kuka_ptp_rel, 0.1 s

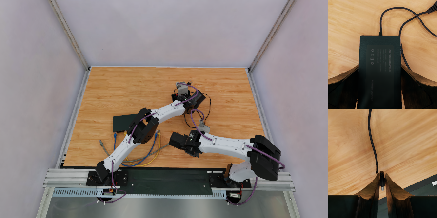R joints 65 84 52 -61 29 95, 140 -124 60, 43 -24 -87, -48 -88 1, 8. L joints -51 146 124 -39 -52 -56, 447 -64 41, 80 26 -54, 33 -95 2, 56. Camera -152 20 963, 51 1 -86, 1 -100 0

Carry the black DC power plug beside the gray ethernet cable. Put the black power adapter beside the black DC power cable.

R: PTP_REL {A1 1.92, A2 2.58, A3 2.63, A4 -1.66, A5 -0.50, A6 3.11}
R: GRIP(0.0)
L: PTP_REL {A1 0.00, A2 -0.01, A3 -0.02, A4 0.00, A5 -0.17, A6 0.00}
L: GRIP(77.1)
